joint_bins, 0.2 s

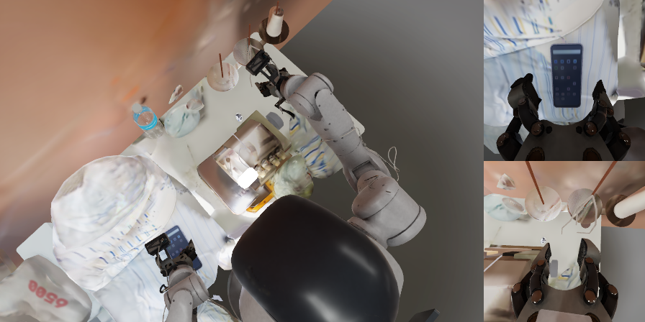R joints -73 -63 100 -116 -66 -2 81, 486 -372 237, 71 -4 -71, 5 -99 10, 53. L joints 89 -35 -55 -134 52 41 -57, 304 210 100, 49 -8 -87, -21 -98 -2, 102. Camera 194 19 1269, 14 -14 -98, -71 -71 0

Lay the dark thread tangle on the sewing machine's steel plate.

155 169 80 142 166 161 144 99 132 125 124 128 132 125 125 216
